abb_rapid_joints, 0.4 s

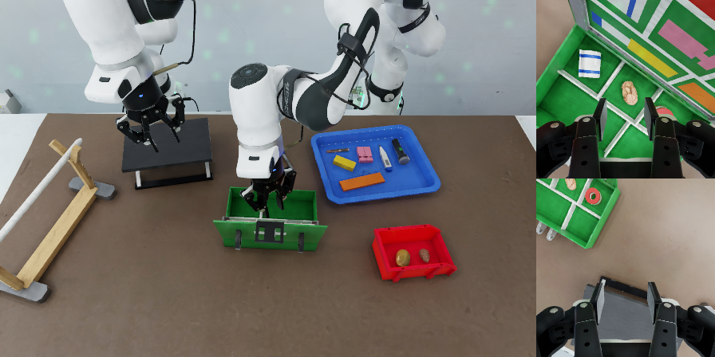R joints 4 -11 9 -117 9 114 -14, 505 -236 272, 7 17 -98, 45 -88 -12, 46. L joints -47 28 2 -86 16 119 -80, 584 -1 122, 21 13 -97, 53 -85 0, 39. Camera 1034 -25 847, -60 1 -80, 1 100 1
T_ROB_R: MoveAbsJ [4.4,-11.0,9.5,-117.3,9.5,113.7,-13.8], vmax, fine, tool0;
T_ROB_R: g_MoveTo 46.3;
T_ROB_L: MoveAbsJ [-46.5,28.5,1.7,-86.4,15.6,119.4,-80.1], vmax, fine, tool0;
T_ROB_L: g_MoveTo 39.3;

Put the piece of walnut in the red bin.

T_ROB_R: MoveAbsJ [4.4,-10.6,9.6,-117.1,9.4,114.2,-13.7], vmax, fine, tool0;
T_ROB_R: g_MoveTo 46.9;
T_ROB_L: MoveAbsJ [-46.4,30.4,1.7,-83.8,14.8,118.6,-79.2], vmax, fine, tool0;
T_ROB_L: g_MoveTo 39.6;
